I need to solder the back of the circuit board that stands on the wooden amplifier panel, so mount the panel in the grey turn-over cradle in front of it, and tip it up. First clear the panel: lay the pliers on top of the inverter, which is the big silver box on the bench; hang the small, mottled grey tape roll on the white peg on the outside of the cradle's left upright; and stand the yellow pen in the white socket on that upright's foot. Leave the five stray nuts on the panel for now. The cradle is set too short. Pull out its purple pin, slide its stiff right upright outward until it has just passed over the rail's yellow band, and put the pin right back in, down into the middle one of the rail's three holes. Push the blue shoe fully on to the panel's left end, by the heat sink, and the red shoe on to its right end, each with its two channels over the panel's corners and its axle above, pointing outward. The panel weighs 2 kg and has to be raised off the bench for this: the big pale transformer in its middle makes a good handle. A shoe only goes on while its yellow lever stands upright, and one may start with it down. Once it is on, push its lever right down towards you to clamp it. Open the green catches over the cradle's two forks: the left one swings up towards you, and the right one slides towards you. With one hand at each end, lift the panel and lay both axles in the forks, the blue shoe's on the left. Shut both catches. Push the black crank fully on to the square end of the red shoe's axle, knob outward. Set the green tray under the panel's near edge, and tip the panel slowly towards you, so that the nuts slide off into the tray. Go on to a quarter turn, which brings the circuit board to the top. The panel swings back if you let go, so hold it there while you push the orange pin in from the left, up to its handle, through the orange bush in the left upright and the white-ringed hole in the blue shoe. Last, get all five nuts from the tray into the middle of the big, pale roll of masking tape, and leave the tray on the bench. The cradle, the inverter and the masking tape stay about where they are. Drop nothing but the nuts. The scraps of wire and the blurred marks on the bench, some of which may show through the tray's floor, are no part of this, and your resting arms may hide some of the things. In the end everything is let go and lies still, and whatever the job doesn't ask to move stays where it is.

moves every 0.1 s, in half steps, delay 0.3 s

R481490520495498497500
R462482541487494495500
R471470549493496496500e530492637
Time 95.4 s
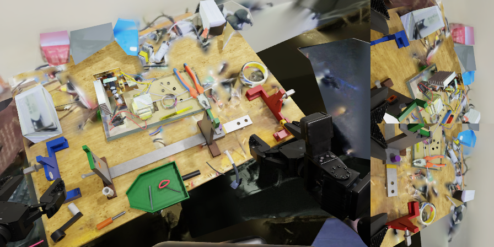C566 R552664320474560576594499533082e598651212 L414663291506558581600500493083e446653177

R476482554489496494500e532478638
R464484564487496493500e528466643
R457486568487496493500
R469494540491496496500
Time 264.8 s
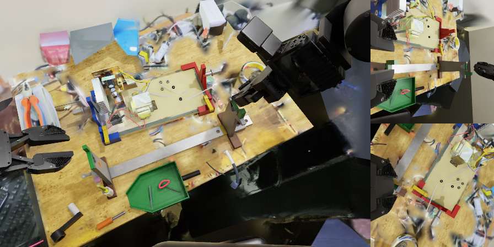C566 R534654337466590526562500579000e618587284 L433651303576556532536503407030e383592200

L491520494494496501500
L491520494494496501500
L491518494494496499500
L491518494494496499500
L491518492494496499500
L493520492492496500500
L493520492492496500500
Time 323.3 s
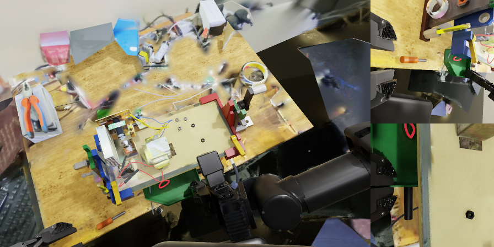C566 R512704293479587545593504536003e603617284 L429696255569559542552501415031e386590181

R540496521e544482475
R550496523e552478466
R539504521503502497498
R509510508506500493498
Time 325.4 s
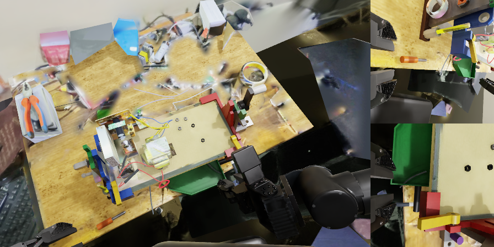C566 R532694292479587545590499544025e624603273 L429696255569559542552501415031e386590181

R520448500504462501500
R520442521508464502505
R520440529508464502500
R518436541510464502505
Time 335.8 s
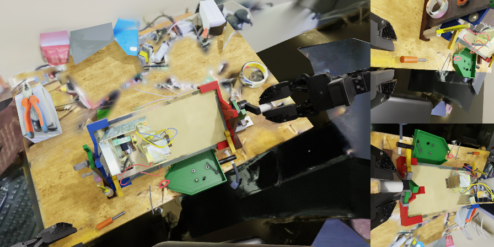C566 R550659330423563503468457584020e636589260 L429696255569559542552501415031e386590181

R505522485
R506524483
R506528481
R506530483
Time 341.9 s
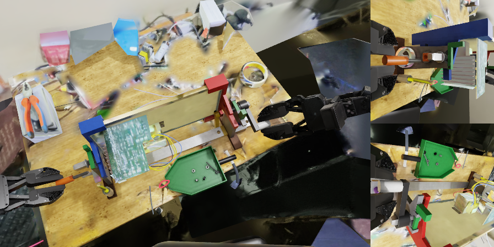C566 R552673325422563503468457584020e636592260 L419680288580550533538501407016e384593210

R503510495 L499498504
R503510495
R503510495
R503510495
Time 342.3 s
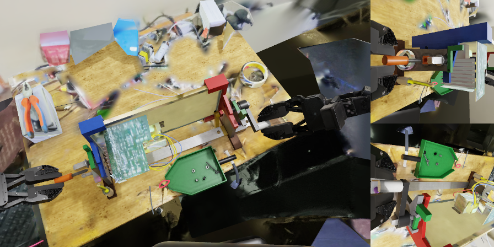C566 R552673325422563503468457584020e636592260 L418679290580550533538501407016e384593211

R503510495
R503510495
R503510495
R503510495
R503510495 L503498503500502498490
R503510495 L509496504
R503510495 L511498504
R503510495 L507498504498500498490
R503510495 L507498504
R503510495 L509500504
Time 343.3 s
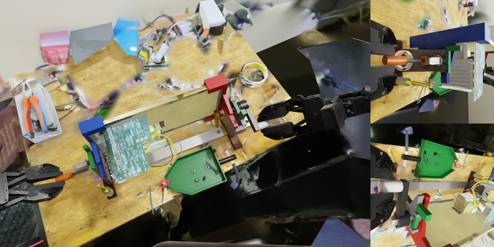C566 R552673325422563503468457584020e636592260 L419679291581549532537501407016e384593212

R503510495 L511500504
R503510495 L507500504
R503510495 L509500504
R503510495 L511500504
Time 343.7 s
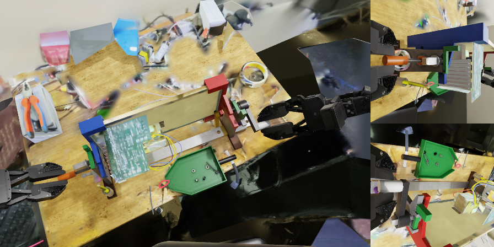C566 R552673325422563503468457584020e636592260 L420679291581549532537500407016e384593212

R503510495 L513498505
R503510495 L507498504
R503510495 L509498504
R503510495 L511498504
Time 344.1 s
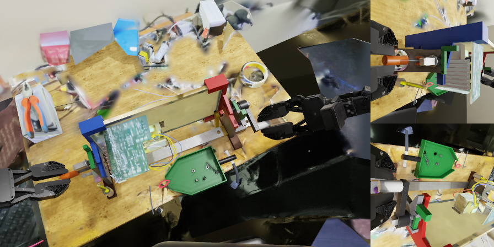C566 R552673325422563503468457584020e636592260 L422679292581549532537500407016e384593212

R503510495 L513498505
R503510495 L509498504
R503510495 L511498504
R503510495 L513498505
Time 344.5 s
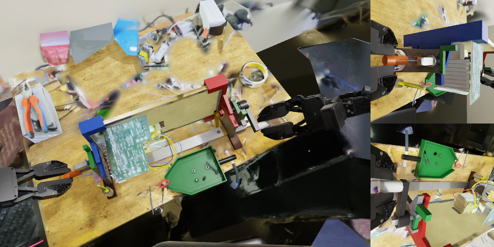C566 R552673325422563503468457584020e636592260 L424679293581549532537500407016e384592213

R503510495 L513496505
R503510495 L509496504
R503510495 L511498504
R503510495 L513498505
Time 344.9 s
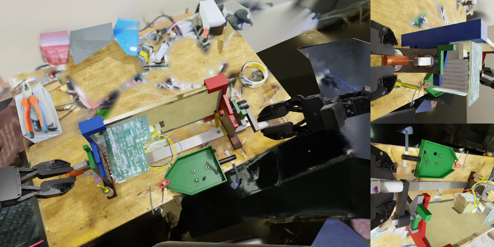C566 R552673325422563503468457584020e636592260 L426679293581549532537500407016e384592213

R503510495 L513498505
R503510495 L509498504
R503510495 L511498504
R503510495 L513496505
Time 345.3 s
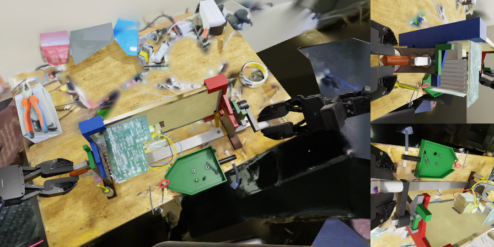C566 R552673325422563503468457584020e636592260 L427679294581549532537500407016e384592213

R503510495 L513496505
R503510495 L509498504
R503510495 L511498504
R503510495 L513498505
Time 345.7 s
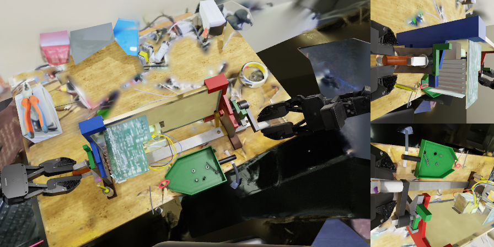C566 R552673325422563503468457584020e636592260 L429679295581549532537500407016e384592213

R503510495 L513498505
R503510495 L511496504
R503510495 L512496503
R503510495 L500500500
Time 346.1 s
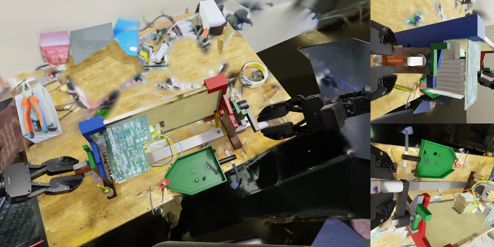C566 R552673325422563503468457584020e636592260 L431679295581549532537500407016e384592214

R503510495 L500500500500500500490
R503510495
R503510495
R503510495
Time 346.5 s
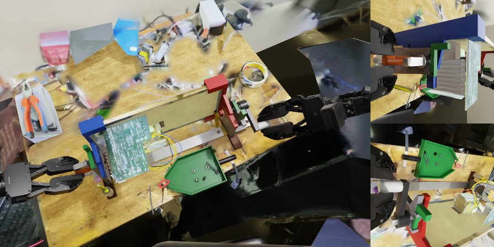C566 R552673325422563503468457584020e636592260 L431679295581549532537500407016e384592214

R503510495
R503506495 L502500500500500500515
R503502497 L502500500500500500515
R503500497 L500500500500500500512
R503496497 L498500500500500500505
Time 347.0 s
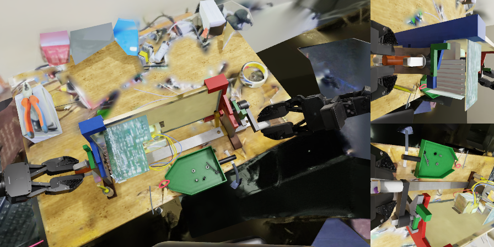C566 R552673325422563503468457584020e636592260 L431679295581550532537500407016e384592214

R502494498
R500494498
R500494498498498500527 L470498487
R500496498500498500527 L442494477
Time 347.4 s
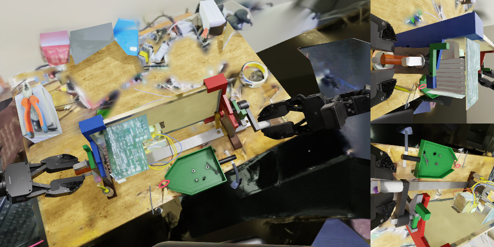C566 R552673325423563502467457584020e636592260 L431679296581549532537500407029e384592214

R502498500500500500523 L452498484
R501498504500502502511 L464480488500498502513
R499496504 L461458483500500500513
R499498504 L450444485502498500510
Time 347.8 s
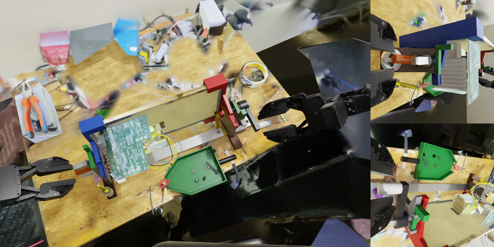C566 R552672324423564501466458584039e636591260 L425678293581549532537500407029e384592211

R499496506 L471466494
R499496506 L473464494502500500509
R499496506 L464452486500502500508
R499496506 L468464495502498500506
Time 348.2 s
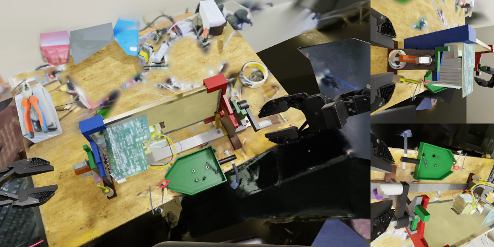C566 R552672324423564501467459585046e636591260 L417671290581550532537499407041e383590205

R522476505 L489486502
R546458504
R543462507
R511476478503502497495
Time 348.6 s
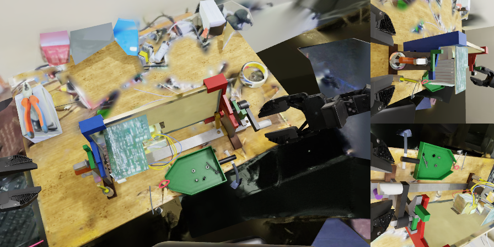C566 R552672324423564500467459585046e636591259 L412664288581549532537500407049e383589200

R489480446504502493495
R483482455
R470488457504502493492
R466496450503508484493
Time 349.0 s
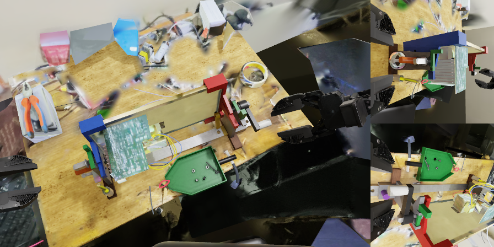C566 R558667321425566502467459585044e639588253 L412664288581549532537500407049e383589200

R455492433503506484495
R465490454504502491500
R466514468502502490500
R464540476503506484500
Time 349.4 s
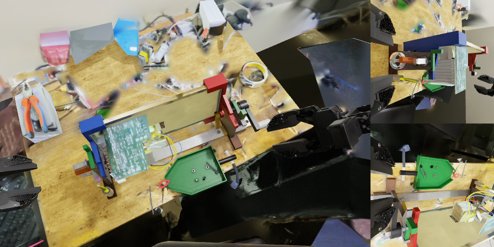C566 R554666311431572506467461586037e642584245 L412664288581549532537500407049e383589200

R455550464503506484500
R469530473502502492500
R476536489
R481552510
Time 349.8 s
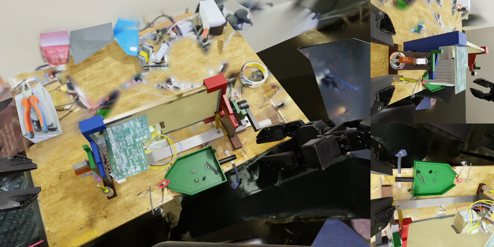C566 R547671305439578511467462587036e642584244 L412664288581549532537500407049e383589200

R484560507
R490550508498502498500
R495528505
R496522507
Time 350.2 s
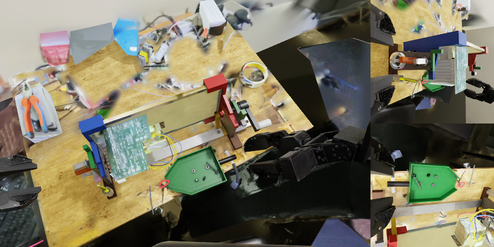C566 R542680303440579511466462586036e641587250 L412664288581549532537500407049e383589200

R496524509
R496526507
R496520507
R499516506
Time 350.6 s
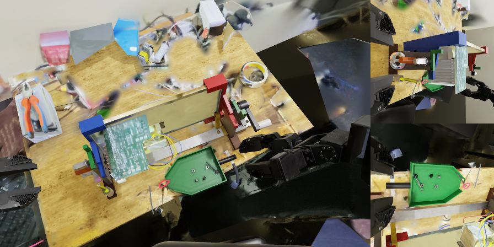C566 R540686305441580511467463587036e639590255 L412664288581549532537500407049e383589200

R499512506
R497512503
R497510503
R499510504
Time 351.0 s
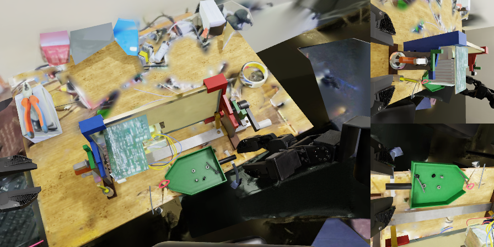C566 R539690306441580511467463587036e637592257 L412664288581549532537500407049e383589200

R499510506
R499506504
hold
hold
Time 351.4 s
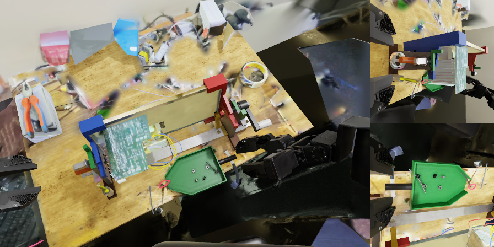C566 R539693306441580511467463587036e636593258 L412664288581549532537500407049e383589200

hold
R489514504
R476530505
R470540506
R472544506
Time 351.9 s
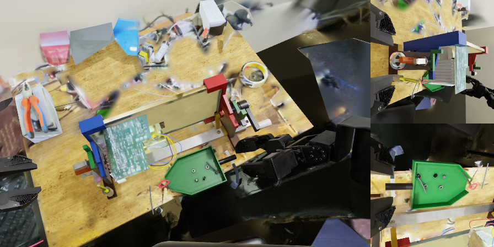C566 R538693307441580512467463587036e636594260 L412664288581549532537500407049e383589200

R474542507
R476540507
R487524505500500498464
R498510502500500498464
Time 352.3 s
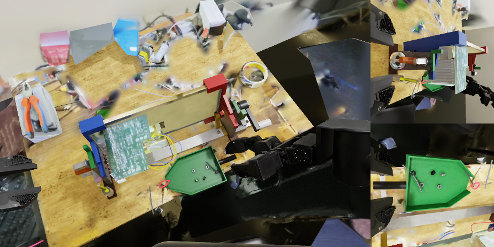C566 R532701308441580512467463587036e631599265 L412664288581549532537500407049e383589200

R502502500500500500474
R502500500500500500485
R502500500500500500485
R500500500500500500485
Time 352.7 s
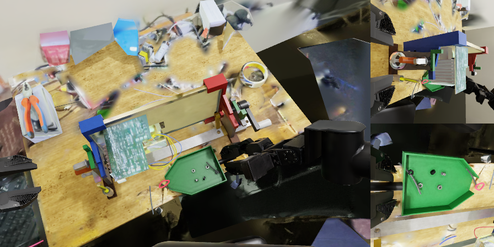C566 R530705309441580512466463587016e628602268 L412664288581549532537500407049e383589200

R507470495
R515438489
R534442501
R552464513
R569482521
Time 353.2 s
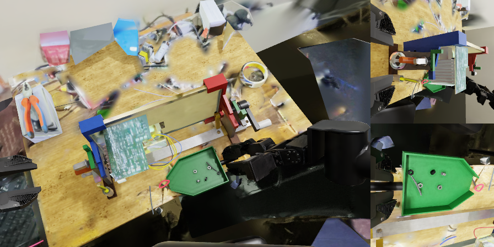C566 R532702308442581511466464587016e630600267 L412664288581549532537500407049e383589200

R543490518
R543492518
R555488518502502500490
R574490526
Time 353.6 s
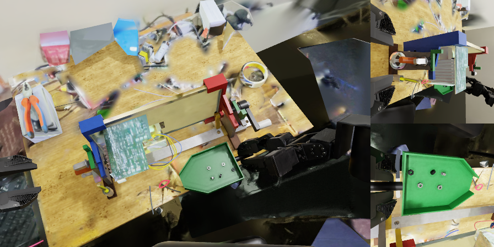C566 R542696309441580511466463587016e636594259 L412664288581549532537500407049e383589200

R545492518
R545492520500504500490
R557490521500504502490
R574492528502508500490
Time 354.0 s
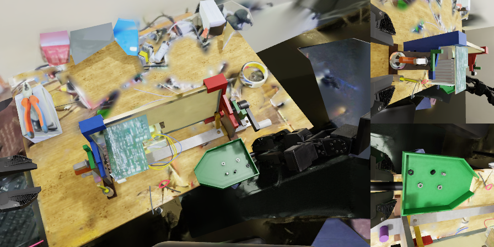C566 R553695312442580512467463587016e638591255 L412664288581549532537500407049e383589200

R549494521
R545494518500506500490
R557490521500506500490
R574492528500510498490
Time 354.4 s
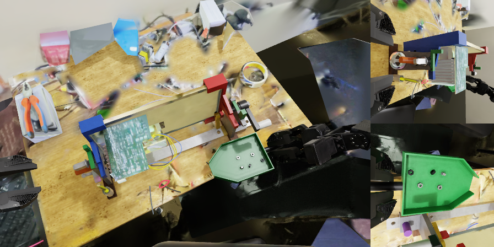C566 R564694315442580514470463588016e640589251 L412664288581549532537500407049e383589200

R547492520502506500490
R545492520502506500490
R558492523500508500490
R574494526500510500490
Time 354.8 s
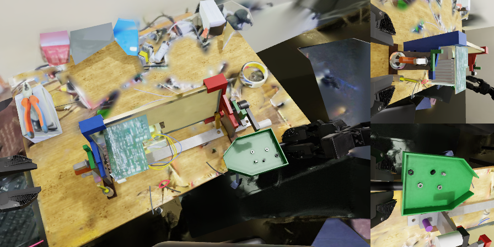C566 R575693319443580516474463589016e641588249 L412664288581549532537500407049e383589200

R547494518502506500490
R547494520500508500490
R555492528500512500490
R569492540500514498490
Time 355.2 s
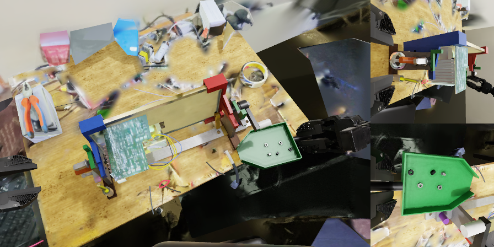C566 R586692323443580519478463590016e641587248 L412664288581549532537500407049e383589200

R540492525500508500490
R517488543502516500490
R507482563502524502490
R504478566502524500490
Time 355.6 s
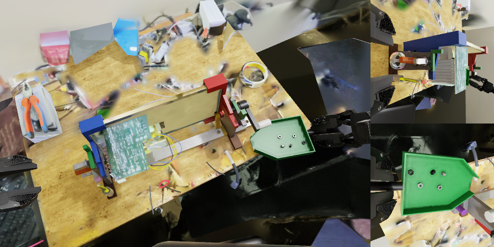C566 R597691327445581522484464592016e641587248 L412664288581549532537500407049e383589200

R488478563502522500490
R470478565502524502490
R459478567502522502490
R475480568502522498490
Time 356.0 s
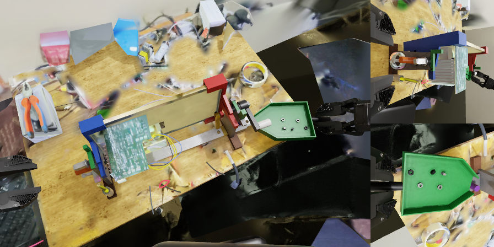C566 R600689338450581531499464593016e641588250 L412664288581549532537500407049e383589200

R490482574501522496490
R496482575501522496490
R516486569501516496490e484524527
R536490559499510494490e485526521
